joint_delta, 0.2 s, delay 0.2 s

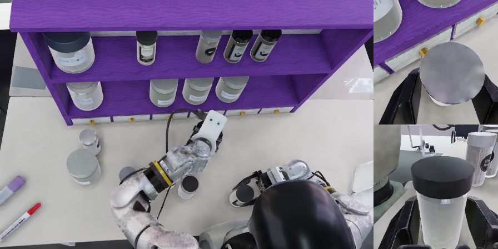R joints -22 -52 57 21 52 -46 80, 144 -67 46, -29 95 -14, 95 30 0, 40. L joints -47 31 -47 -11 -71 43 37, 337 -18 63, 68 -44 -59, -54 -84 0, 42. Camera 13 201 859, 38 -17 -91, -12 -98 13

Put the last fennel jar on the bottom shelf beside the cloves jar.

R499495499493500507499525 L500500500500500499500522
